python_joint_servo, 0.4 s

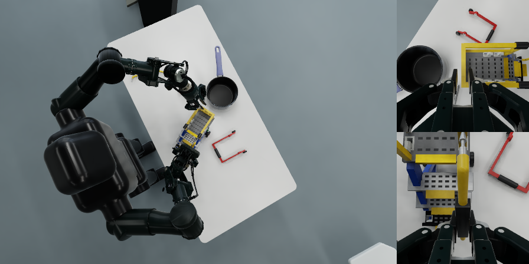R joints 106 -27 -33 115 -38 5 -34, 329 -105 163, 35 21 -91, 49 -87 -1, 17. L joints -115 10 44 -60 -116 29 32, 483 53 265, 25 -44 -86, -88 -48 -1, 20. Camera 320 -207 1512, 7 13 -99, 88 -47 0
right.servo_j([1.846, -0.465, -0.572, 2.012, -0.671, 0.095, -0.598])
right.gripper.move(0.017)
left.servo_j([-2.003, 0.181, 0.776, -1.047, -2.019, 0.513, 0.551])
left.gripper.move(0.020)

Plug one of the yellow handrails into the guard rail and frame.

right.servo_j([1.904, -0.425, -0.633, 2.016, -0.637, 0.051, -0.560])
right.gripper.move(0.000)
left.servo_j([-1.937, 0.117, 0.771, -0.974, -2.028, 0.502, 0.537])
left.gripper.move(0.024)
